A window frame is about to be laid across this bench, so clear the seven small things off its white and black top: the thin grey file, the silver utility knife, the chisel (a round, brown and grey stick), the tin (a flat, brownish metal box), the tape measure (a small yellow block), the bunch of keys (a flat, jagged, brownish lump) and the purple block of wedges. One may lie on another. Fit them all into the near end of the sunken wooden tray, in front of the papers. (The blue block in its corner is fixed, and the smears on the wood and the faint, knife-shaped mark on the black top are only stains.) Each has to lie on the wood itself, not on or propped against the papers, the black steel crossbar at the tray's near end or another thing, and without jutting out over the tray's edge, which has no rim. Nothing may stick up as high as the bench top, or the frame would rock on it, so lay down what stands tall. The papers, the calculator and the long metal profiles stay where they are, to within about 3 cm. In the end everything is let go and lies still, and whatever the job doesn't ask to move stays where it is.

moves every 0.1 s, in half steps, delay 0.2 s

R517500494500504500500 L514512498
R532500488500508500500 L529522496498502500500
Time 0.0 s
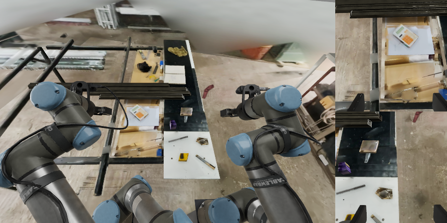C551 R578638357500587549600499501088 L422635356499586551600500500088

R574500474500526500500 L566550493494504501500
R604500466500540500500 L590568491490506503500
R623500461500546500500 L615586486488506502494
R615500462500540500500 L617588486486508502494
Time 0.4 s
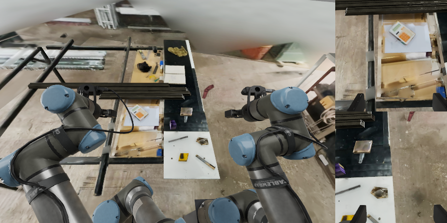C551 R586638354505587549600499492088 L429641355500587549600501499088

R583500471500524500500 L619590485486508502493
R555500482500512500500 L619592487484510502500
R523498495 L617592484481510503500
R510498499 L619592487479512503500
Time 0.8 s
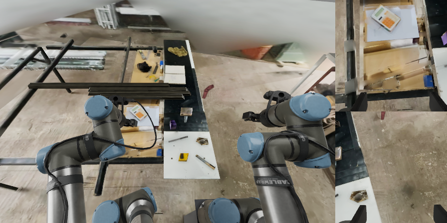C551 R604638348516587546596499470088 L448655353501591542600502494081

L619592487479512503500
L619592487479512503500
L619592485479512503500
L619592485479512503500
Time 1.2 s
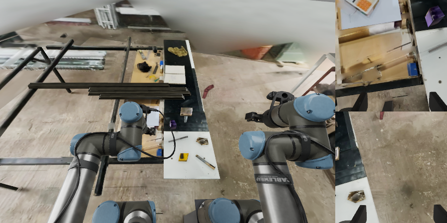C551 R607638347516587546595499470088 L472673350502596529599502486081

L619592485479510503500
L617590486481510503500
L619590487482510501500
L619590487484510502500
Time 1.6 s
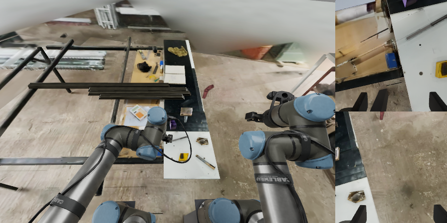C551 R607638347516587546595499470088 L491688347502598518598502480081

L617594486484510502500
L615596488486508502500
L602594490488508502500
L590590491490506501500
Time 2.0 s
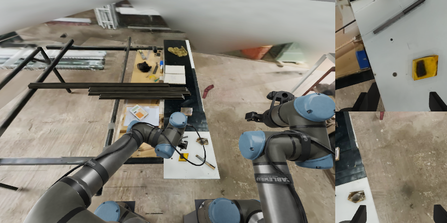C551 R607638347516587546595499470088 L515707345501600505596501473081

L557570494496504501500
L533552497
L510524499
L504512499
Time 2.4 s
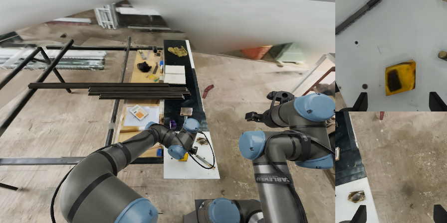C551 R607638347516587546595499470088 L528721343500600500595500470081

hold
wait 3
L502514500
L502530498
L502556498
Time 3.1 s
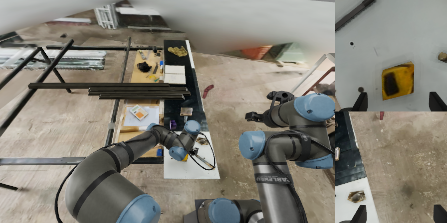C551 R607638347516587546595499470088 L530724343500600500595500470081

L500570498
L500568498
L498554498
L500534498
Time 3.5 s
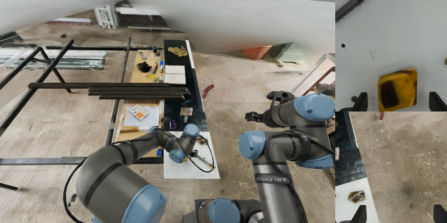C551 R607638347516587546595499470088 L530733343500600500595500470081

L498522500
L500510500498500500484
L498506498498500500484
L500502498498500500460
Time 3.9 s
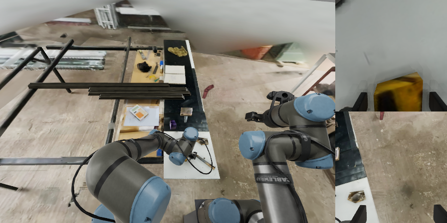C551 R607638347516587546595499470088 L530739343500600500595500470081

L500500500500500500460
L500500500500500500460
L498494500500500500460
L500496500500500500460
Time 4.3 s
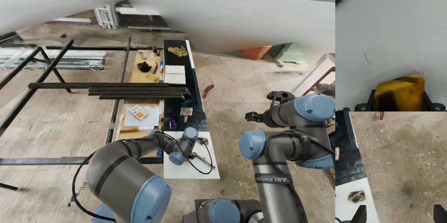C551 R607638347516587546595499470088 L530739342500600500595500470055

L498496500500500500460
hold
hold
hold
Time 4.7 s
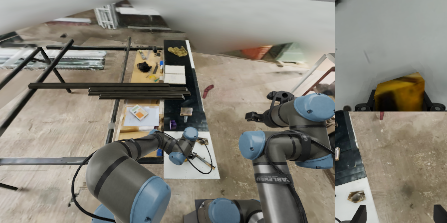C551 R607638347516587546595499470088 L530739342500600499595500470055

L500484500
L500468500
L476446525500498500490
L453436550500496500490
L417446583502488500490
L403462597502484500490
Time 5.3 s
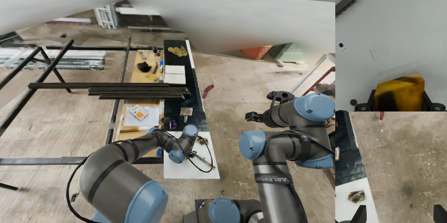C551 R607638347516587546595499470088 L528733344500600499595500470055

L390484610500480500490
L391490612500480498490
L389498612500478500490
L391500610500476500490
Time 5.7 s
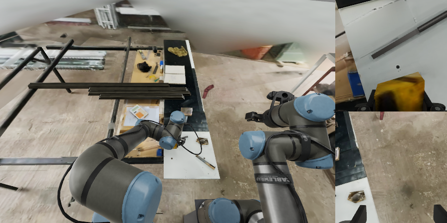C551 R607638347516587546595499470088 L511727362500600500598500480055

L391508610500478500490
L390516608500480500490
L401548597500484500490
L413574587500486500490
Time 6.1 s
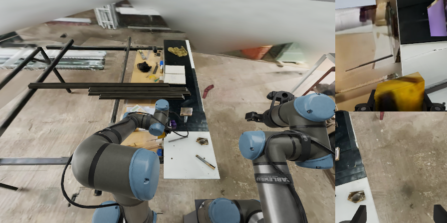C551 R607638347516587546595499470088 L491727382500600500600500494055

L448600553500492500490
L474604529
L495590503
L498572500
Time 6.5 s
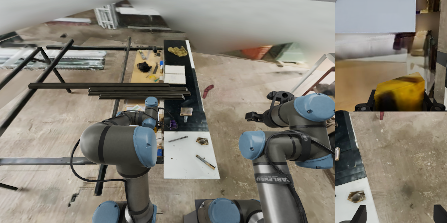C551 R607638347516587546595499470088 L477738395500600500600500502055

L500540498
L500526500
L500510498500500500514
L500508498498500500511
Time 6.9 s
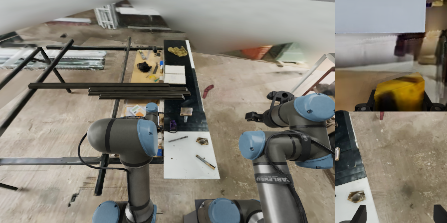C551 R607638347516587546595499470088 L477751396500600500600500502055

L500504498498500500511
L500502500500500500507
hold
hold
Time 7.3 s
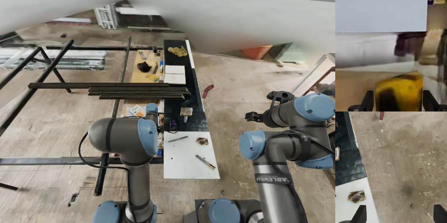C551 R607638347516587546595499470088 L477753395500600500600500502066

hold
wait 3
L500480500
L500460500
L500410502
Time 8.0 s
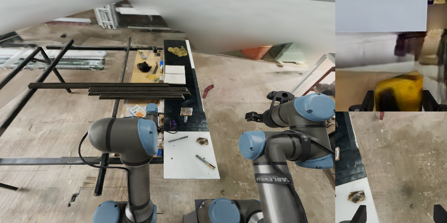C551 R607638347516587546595499470088 L477753395500600500600500502066

L500376502
L517348506491516507500
L533350507484534514500
L566376515471558522500
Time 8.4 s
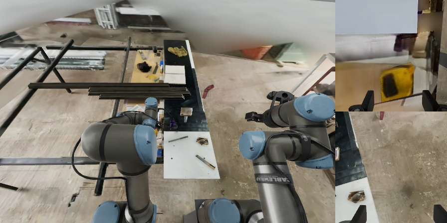C551 R607638347516587546595499470088 L477737395500600499600500501066

L583404516466570527500
L600442522459578531506
L600464520461580533506
L602486523459580533507
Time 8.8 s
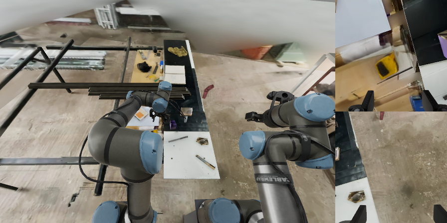C551 R607638347516587546595499470088 L486716398486598487595510472066

L604494523461580533500
L609502526459578533500
L615504528459578533500
L613514528464568527500
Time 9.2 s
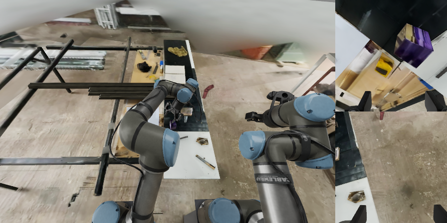C551 R607638347516587546595499470088 L507711403454586478562513422072

L607526527471558522500
L563536515484534514500
L523538505491516507500
L494524497
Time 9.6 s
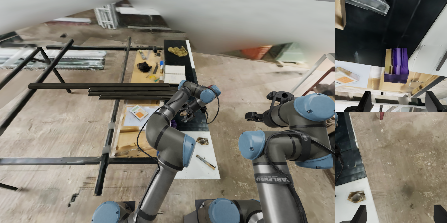C551 R607638347516587546595499470088 L527713408433573484524502403072

L498510500
hold
hold
hold
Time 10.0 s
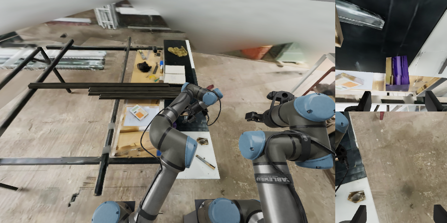C551 R607638347516587546595499470088 L528717408431571485520500402072

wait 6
L486512496
L475526492
L451548487
L439556487
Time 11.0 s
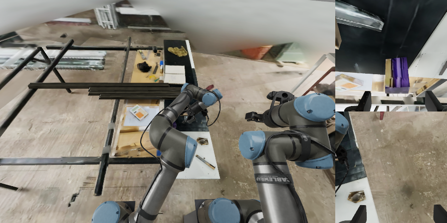C551 R607638347516587546595499470088 L526719407431571485520499402072

L439556487
L451542491
L470524496
L478514497
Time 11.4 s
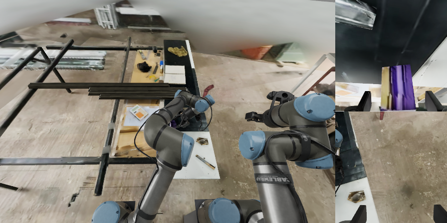C551 R607638347516587546595499470088 L517730405431571485520499402072

L492502501502502500484
L496498501502502500484
L502494502502500500460
L502494500502500500460
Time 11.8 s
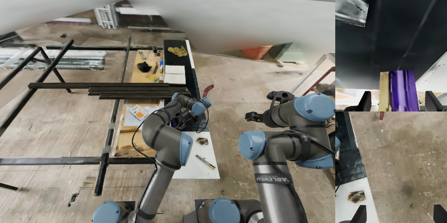C551 R607638347516587546595499470088 L513733404431571485520499402065

L502492500502500500460
L502496500500500500460
L502496500500500500460
L502496500500500498460
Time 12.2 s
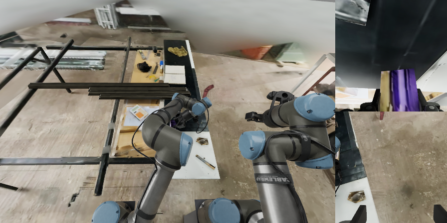C551 R607638347516587546595499470088 L513733404431571486520500402046

hold
hold
hold
hold
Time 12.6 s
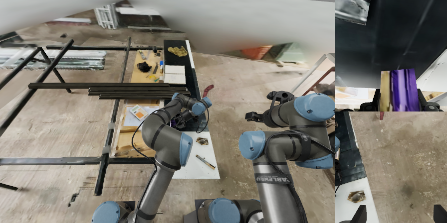C551 R607638347516587546595499470088 L513733404431571486520500402046

L500486502
L500472502
L470452496509490491490
L443442490521482483490
L415454486539466467490
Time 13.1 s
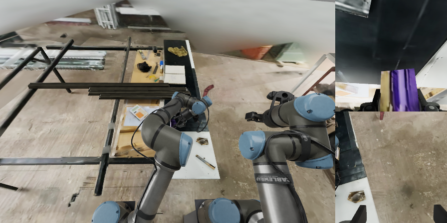C551 R607638347516587546595499470088 L513730404431571486520500402046

L411472485548456458490
L411488485553450451490
L419492486553450451490
L425498487555452451490
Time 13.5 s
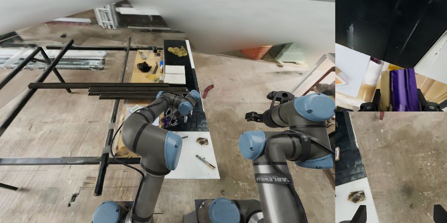C551 R607638347516587546595499470088 L499722402450586492542516411046

L427498490555450451490
L429498490555450451490
L429500490553450451490
L427504488555450451490
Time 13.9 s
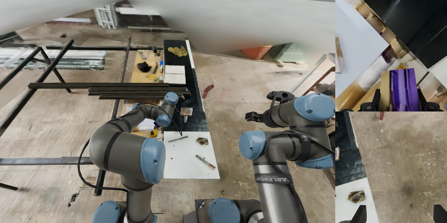C551 R607638347516587546595499470088 L485722400478597513573525437046

L425508489555450451490
L423518489555450451490
L419528488553452451490
L423558487549456454490
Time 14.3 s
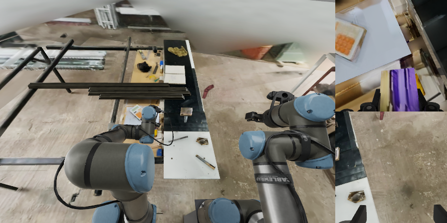C551 R607638347516587546595499470088 L472722399499590543595515471046

L427586488544458460490
L455606490526474475490
L477608493510490489490
L499586496
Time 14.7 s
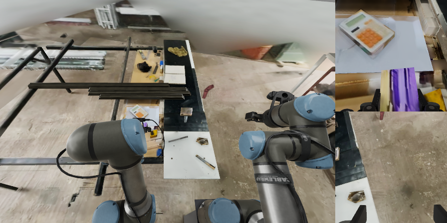C551 R607638347516587546595499470088 L458733397506572569600493500046

L498570498
L500540498
L500528500
L500510500500500500514
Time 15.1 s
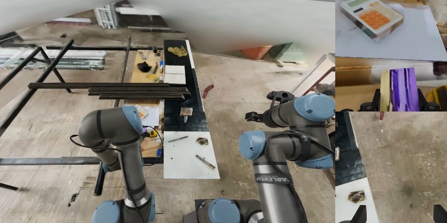C551 R607638347516587546595499470088 L457748396506570571599490501046

L502506500500500500512
L502502498500500500512
L502502498500500500509
hold
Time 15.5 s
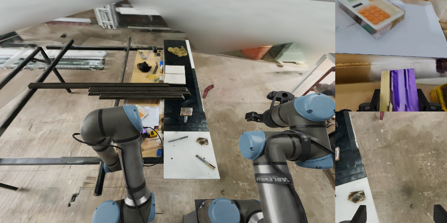C551 R607638347516587546595499470088 L457750397506570571599490501053

hold
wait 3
L498482500
L496462499
L496412499
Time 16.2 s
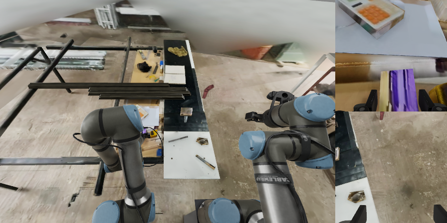C551 R607638347516587546595499470088 L457750396506570571599490501057

L500378498
L536360491493518509492
L569372484483536518492
L612404478472558526484
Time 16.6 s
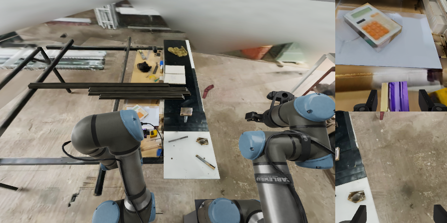C551 R607638347516587546595499470088 L457735396506571570600490501057

L629430474467566530492
L639464471465576533487
L637478471465578535494
L635494471463578535494
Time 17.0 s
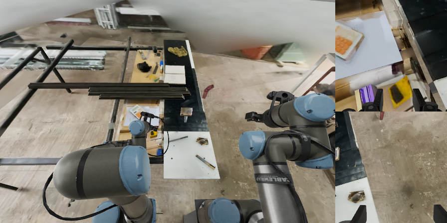C551 R607638347516587546595499470088 L476719391516584552594503467042

L637496471463576535500
L640502469463576535500
L644506470465574535500
L639516471469564530500
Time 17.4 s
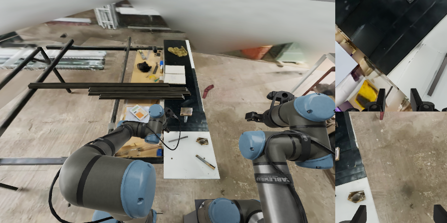C551 R607638347516587546595499470088 L498717387515595527571508430036

L629524472475552523500
L585528482486530512500
L552530489493514507500
L515520496
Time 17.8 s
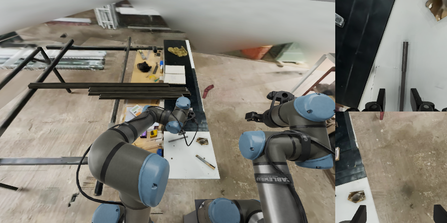C551 R607638347516587546595499470088 L525720381502600502533501405036

L508508499
hold
hold
L502522500
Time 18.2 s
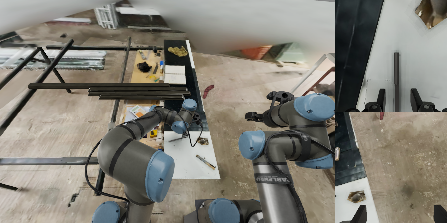C551 R607638347516587546595499470088 L529724380500600500529500404036

L502546500
L502574498
L500580498
L500562498
L500540498
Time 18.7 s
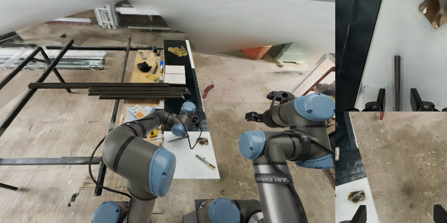C551 R607638347516587546595499470088 L530732380500600500529500404036

L500516500500500500484
L500510500500500500484
L500502500500500500464
L500500498500500500478
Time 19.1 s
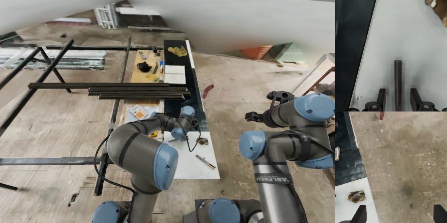C551 R607638347516587546595499470088 L530739380500600500529500404036

L500500498500500500480
L500500498500500500491
L500500498500500500491
L500500498498500500491
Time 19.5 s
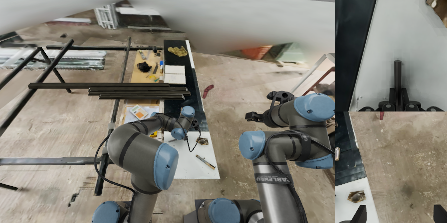C551 R607638347516587546595499470088 L530739380500600500529500404009

L500486498
L500472498
L469448506
L440434512502502498491
L393444517502506498491
L372462518500510500491
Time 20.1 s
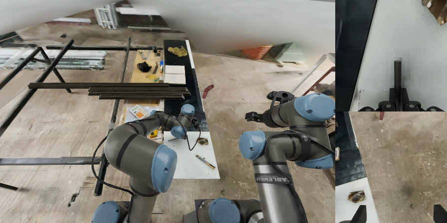C551 R607638347516587546595499470088 L527734380500600499529499404009

L352482519500512500491
L354488520500514500491
L352496519502514500491
L354496522500516500491
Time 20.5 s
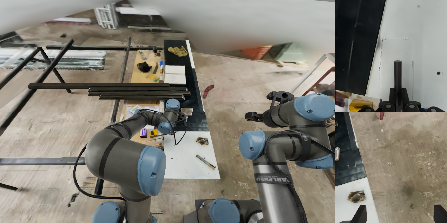C551 R607638347516587546595499470088 L507727383500600499525499403009

L352496521500516500491
L352496521500516500491
L352498519500514498491
L352498519500514498491
